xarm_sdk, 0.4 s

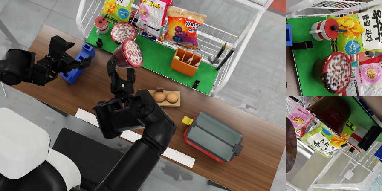R 531 -34 182, 89 44 -10, -21 60 77, 85. L 508 129 166, 76 -15 -64, -21 -98 -1, 92. Camera 175 -279 1249, 22 9 -97, 39 -92 0
right.set_servo_cartesian([531.5, -33.9, 182.1, 97.5, 38.9, 120.8])
right.set_gripper_position(785)
left.set_servo_cartesian([508.5, 129.0, 165.9, -179.3, -50.6, -12.5])
left.set_gripper_position(848)

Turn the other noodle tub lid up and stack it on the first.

right.set_servo_cartesian([566.0, -21.8, 182.5, 103.9, 61.4, 130.2])
right.set_gripper_position(687)
left.set_servo_cartesian([508.5, 128.9, 165.8, -179.2, -50.6, -12.6])
left.set_gripper_position(850)
